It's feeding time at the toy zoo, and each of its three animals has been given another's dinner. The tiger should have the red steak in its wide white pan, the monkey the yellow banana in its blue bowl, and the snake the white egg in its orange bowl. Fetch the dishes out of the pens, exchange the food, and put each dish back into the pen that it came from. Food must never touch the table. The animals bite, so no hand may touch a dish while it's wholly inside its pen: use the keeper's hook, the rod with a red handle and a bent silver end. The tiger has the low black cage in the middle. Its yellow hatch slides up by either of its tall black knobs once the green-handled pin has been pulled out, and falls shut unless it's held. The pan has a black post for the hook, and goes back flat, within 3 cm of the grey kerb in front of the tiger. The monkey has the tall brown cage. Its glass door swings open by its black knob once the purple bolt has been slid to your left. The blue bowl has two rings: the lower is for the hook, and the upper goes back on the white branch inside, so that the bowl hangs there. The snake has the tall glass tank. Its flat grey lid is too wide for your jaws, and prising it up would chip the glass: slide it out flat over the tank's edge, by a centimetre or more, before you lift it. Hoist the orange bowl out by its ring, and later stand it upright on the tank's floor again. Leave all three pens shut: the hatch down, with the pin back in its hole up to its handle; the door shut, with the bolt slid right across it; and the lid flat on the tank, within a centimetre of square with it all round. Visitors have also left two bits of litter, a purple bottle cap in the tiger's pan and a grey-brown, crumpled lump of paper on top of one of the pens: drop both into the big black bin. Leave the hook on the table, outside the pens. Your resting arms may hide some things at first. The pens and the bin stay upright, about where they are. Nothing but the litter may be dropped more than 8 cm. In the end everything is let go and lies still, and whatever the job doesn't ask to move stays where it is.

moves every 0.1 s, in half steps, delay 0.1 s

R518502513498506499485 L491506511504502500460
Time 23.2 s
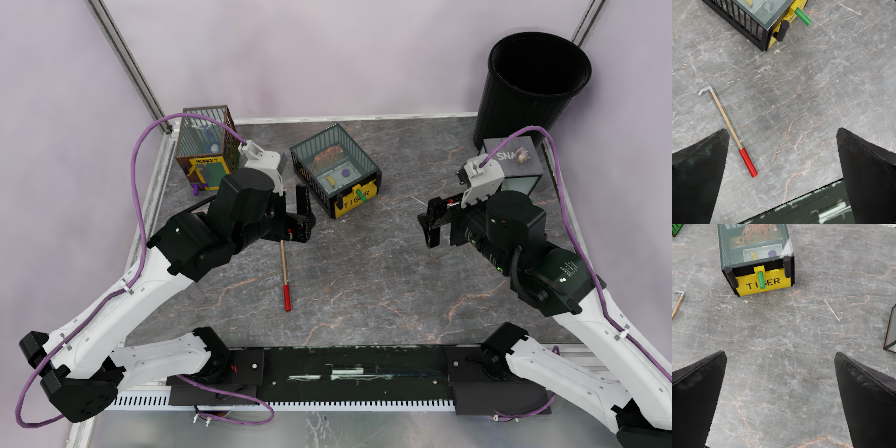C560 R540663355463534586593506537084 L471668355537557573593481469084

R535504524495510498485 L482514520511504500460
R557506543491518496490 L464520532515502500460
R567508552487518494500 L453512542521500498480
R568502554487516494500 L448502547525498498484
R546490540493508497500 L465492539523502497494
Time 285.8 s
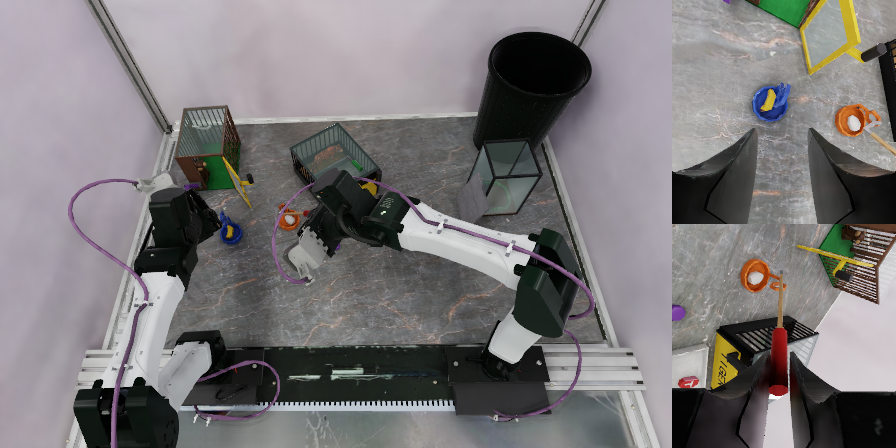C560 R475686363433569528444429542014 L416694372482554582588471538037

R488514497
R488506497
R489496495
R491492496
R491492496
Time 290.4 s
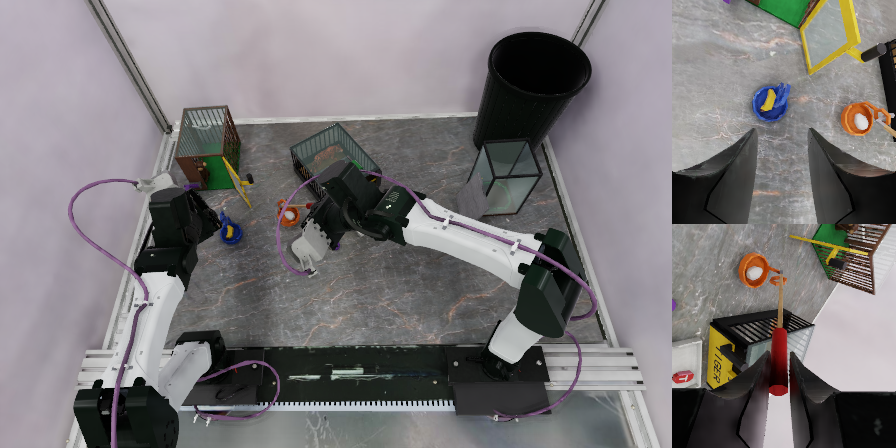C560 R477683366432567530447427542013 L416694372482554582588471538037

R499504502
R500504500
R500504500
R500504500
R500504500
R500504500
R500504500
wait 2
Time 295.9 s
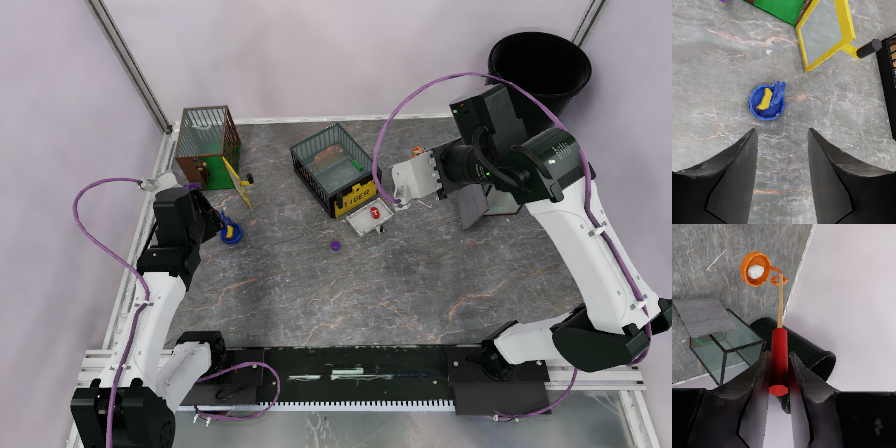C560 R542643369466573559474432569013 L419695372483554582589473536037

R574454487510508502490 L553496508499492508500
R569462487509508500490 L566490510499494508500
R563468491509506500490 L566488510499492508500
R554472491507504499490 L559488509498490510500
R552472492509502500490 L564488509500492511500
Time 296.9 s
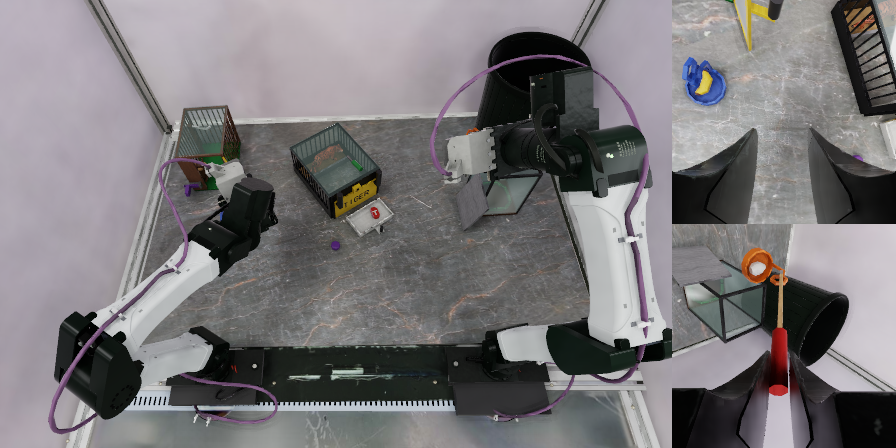C560 R565638372477570568487429569013 L450694375486556582595483527037

R532482492505500498490 L544494504498496510500
R533482495505498498490 L547494503499496513500
R542484499505502498490 L565492507498498514500
R528484497 L549496504499498513500
R527488499503500497490 L542498504499496513500
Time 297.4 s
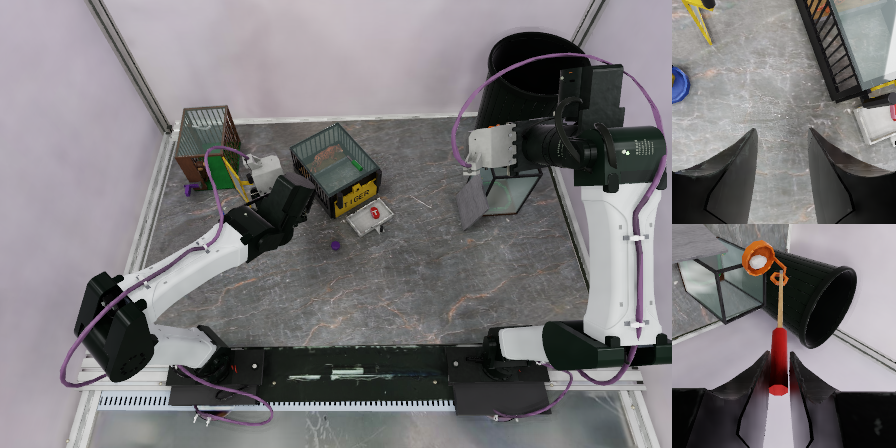C560 R575638373482569570492428569013 L465694377489557581597488521037

R532492501502500496490 L542494504498496514500
R546494505501504498490 L563490506498498514500
R540494503501504498490 L578494507497502516500
R525490498503500499490 L573498504497502516500
R515484491503500497490 L567496506499500517500
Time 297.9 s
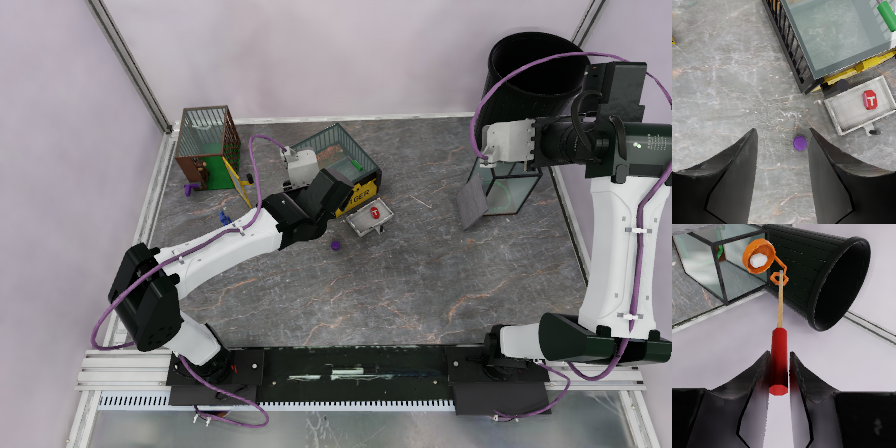C560 R583640375487570570496429571013 L480693378490558581598493517037

R507482490 L540496505500498515500
R500482491505496498490 L535500509501498513500
R495482491505494498490 L529506513501498512500
R494482493505494498490 L535506520503498512500
R494482493505494498490 L525506513504498511500
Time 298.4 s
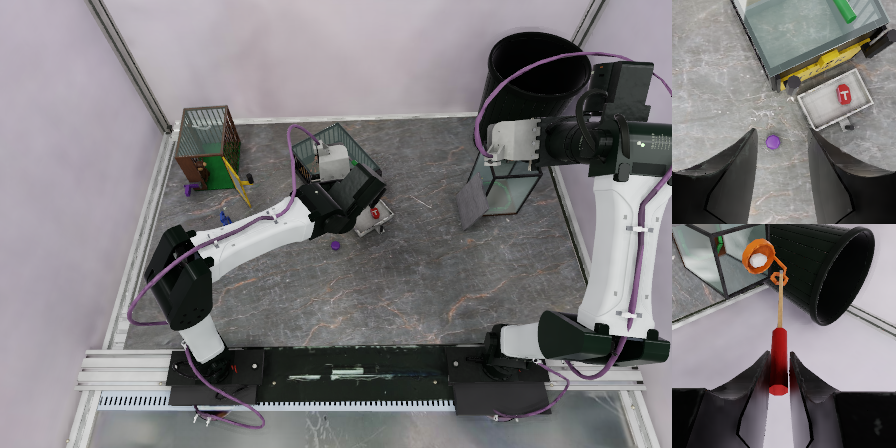C560 R585640375489570570497429570013 L492694381492559580599497513037

R494482493505494498490 L505514513504498511500
R493482492504494500490 L489516515503496508500
R493486492 L485516519506494507500
R495494491 L485524519504494506500
R499502493 L483530519503494508500
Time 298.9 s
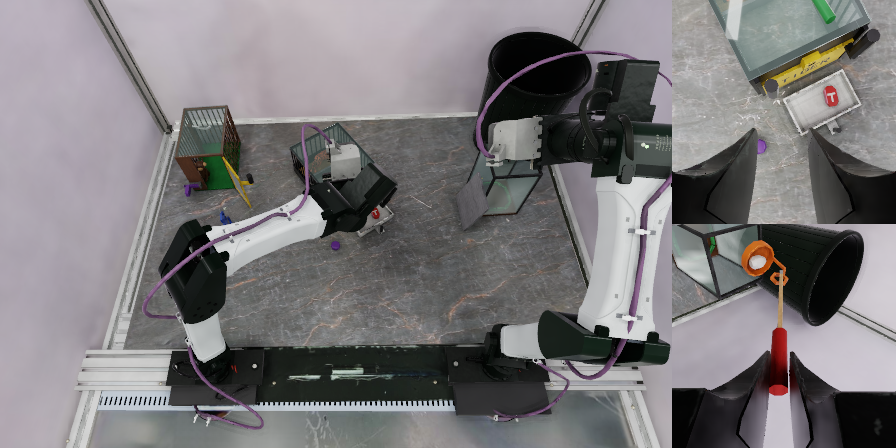C560 R584637375487568572495427568013 L496695383493558581599496511037

R501504494 L477536518500494509500
R500504496 L473538516500494511500
L473538516500494511500
L473534512500494511500
L473530507498494510500
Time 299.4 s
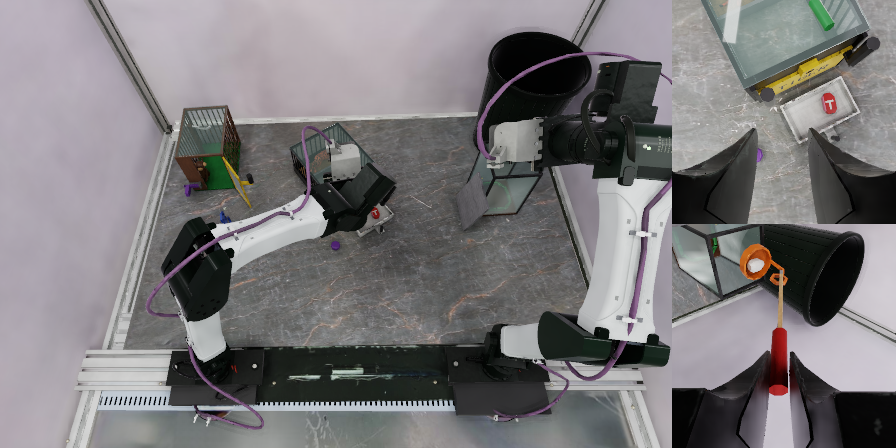C560 R584637374487569572495427569013 L496698385493557582599495512037

L473528506497494512500
R501504503 L474524504498494510500
R501504503 L475524502498496510500
R501504503 L475522502498496510500
L475522502498496510500
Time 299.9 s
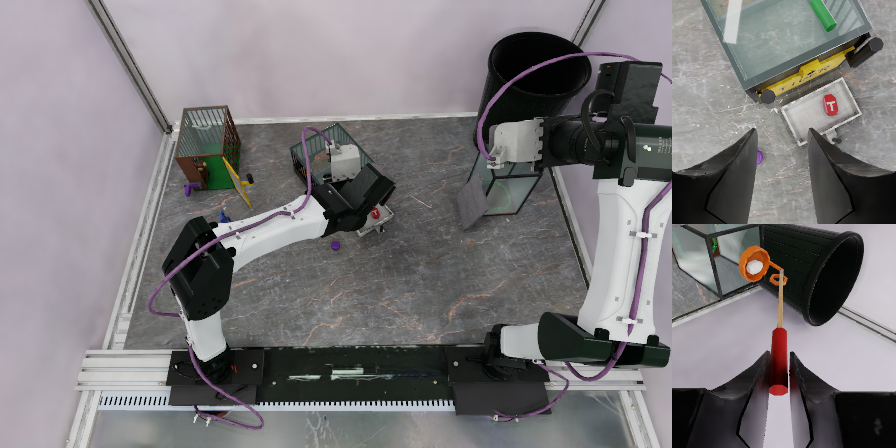C560 R584637374487568572495427568013 L495699385493557582599496512037

L477518503498494510500
L484512502499496506500
L489508500499496506500
L492504499
L494500499
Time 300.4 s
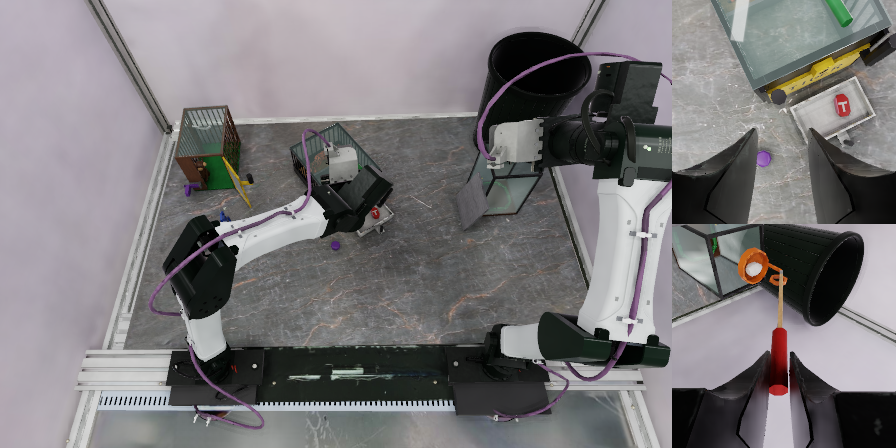C560 R584637374487569572495427569013 L493701386489558581599499514037

L496498498
hold
hold
L502496501
L504496502
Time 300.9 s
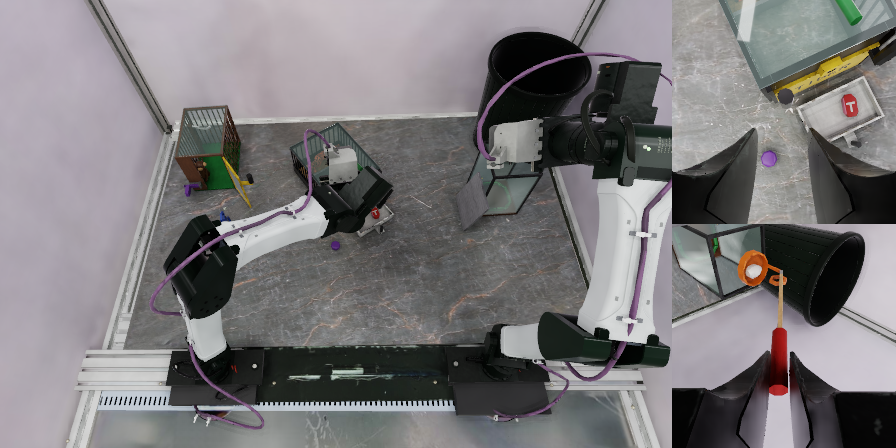C560 R584637374487569571495428569013 L492702385487558581599502514037

L505494502
L505494502
L505494502
L505494502
L505494502
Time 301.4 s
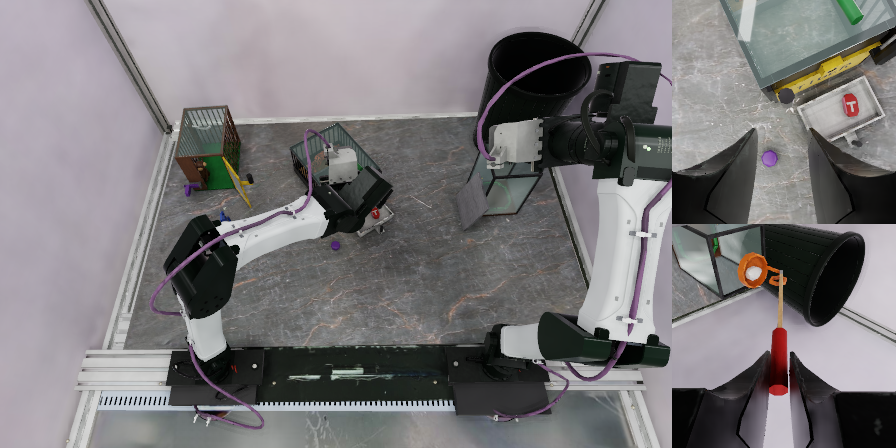C560 R584637374487569571495428569013 L492702385487558581599502514037

L505494502
L504496502
L502496501
L503500499
L502500501
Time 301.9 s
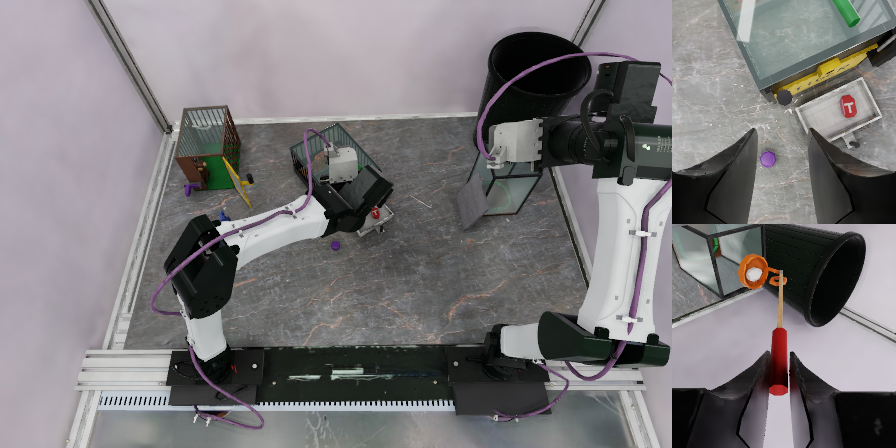C560 R584637374487569571495428569013 L492701386488558581599501514037

hold
hold
hold
hold
hold
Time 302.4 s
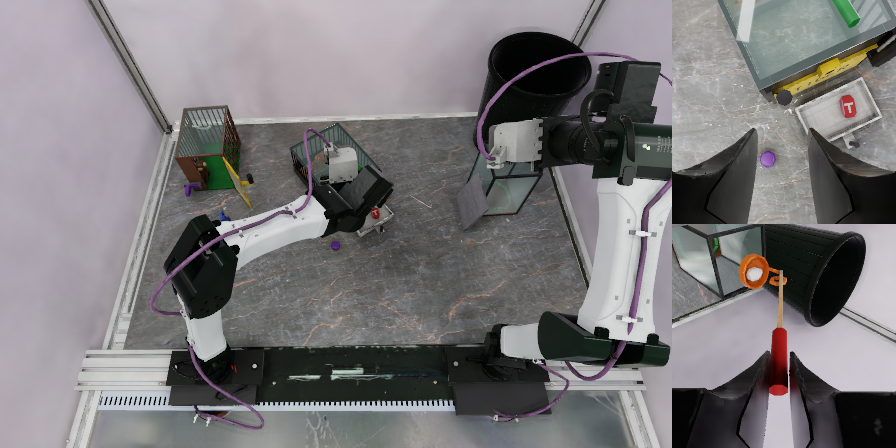C560 R584637374487569571495428569013 L492701386488558581599501514037

hold
hold
hold
hold
hold
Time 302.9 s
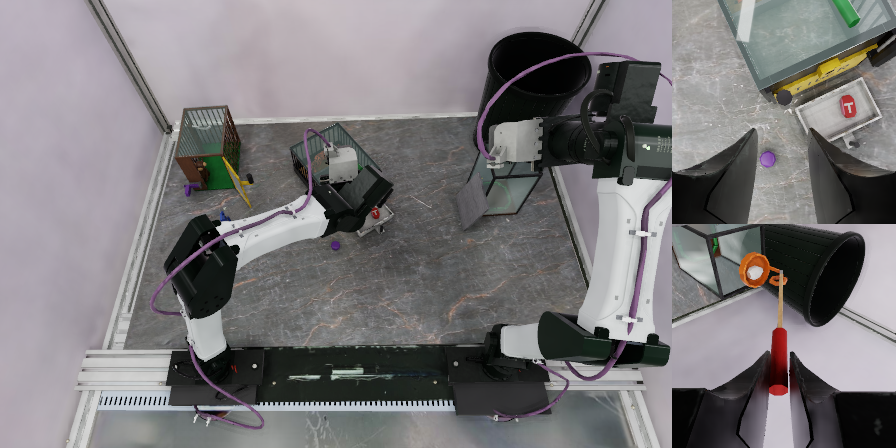C560 R584637374487569571495428569013 L492701386488558581599501514037

hold
hold
hold
hold
hold
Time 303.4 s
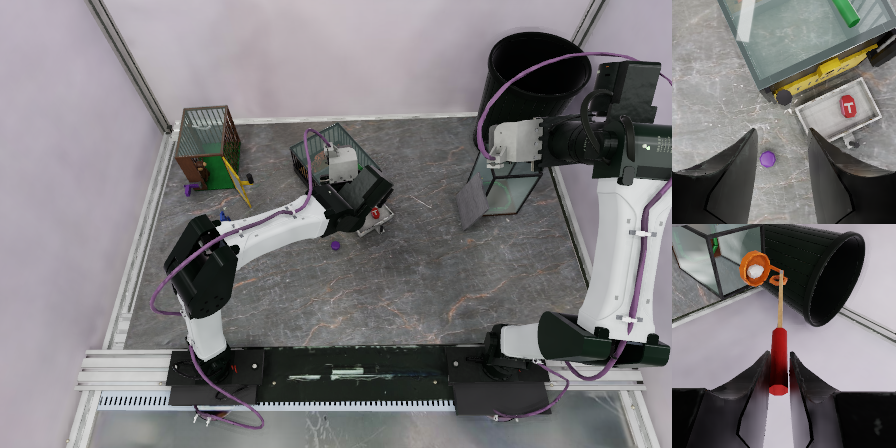C560 R584637374487569571495428569013 L492701386488558581599501514037

hold
hold
hold
hold
hold
